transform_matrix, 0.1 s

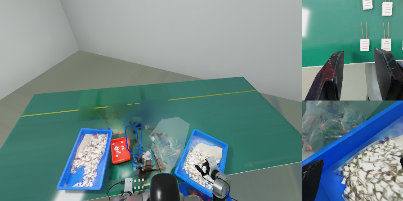R 229 -272 197, 72 37 -59, 40 -91 -9, 82. L 98 192 28, 42 5 -90, 7 -100 -2, 29. Camera -49 69 1094, 67 -1 -74, 1 -100 2
right matrix: 0.575 0.396 0.717 0.229 0.171 -0.914 0.368 -0.272 0.800 -0.089 -0.593 0.197; gripper: 0.082
left matrix: 0.903 0.071 0.424 0.098 0.055 -0.997 0.049 0.192 0.426 -0.021 -0.904 0.028; gripper: 0.029

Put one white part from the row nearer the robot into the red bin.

right matrix: 0.574 0.395 0.717 0.229 0.171 -0.914 0.367 -0.272 0.801 -0.088 -0.593 0.197
left matrix: 0.898 0.072 0.434 0.100 0.065 -0.997 0.031 0.186 0.436 0.000 -0.900 0.030; gripper: 0.027
